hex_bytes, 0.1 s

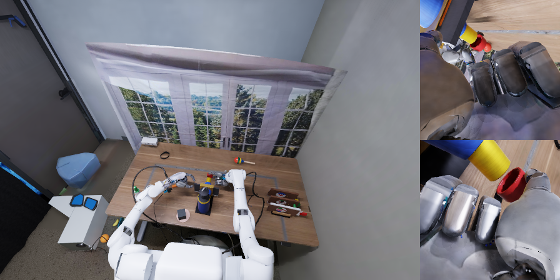R 43 1179 753, -94 26 22, -28 -96 -5, 40, tips -48 -144 227, -46 -199 228, -17 -148 123, 4 -150 118, 19 -160 112. L -82 1132 656, 75 64 -15, 19 1 98, 34, tips -70 138 224, -70 182 225, -34 144 124, -13 145 122, 3 152 113. Camera 1280, 3 72 69, 100 -4 0

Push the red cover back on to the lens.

8007FA7FB800800800FFF8008008008008008008008008008008008008008008008008008008008008009D0800800800800800800800800800800800800800800800
